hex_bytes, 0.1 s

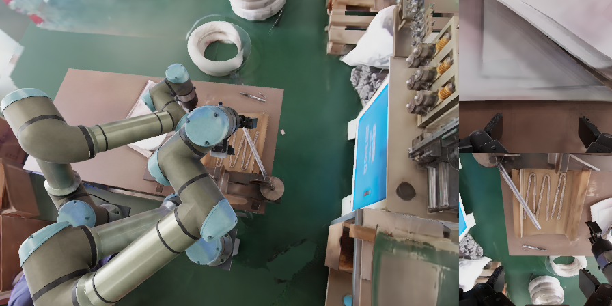R -71 710 354, 7 88 48, -98 -1 17, 88. L -282 1094 583, 0 100 0, -18 0 98, 87. Camera 1130, -11 94 33, 99 11 0

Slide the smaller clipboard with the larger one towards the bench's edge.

8008008008008008000007FF7FF84A800800800013
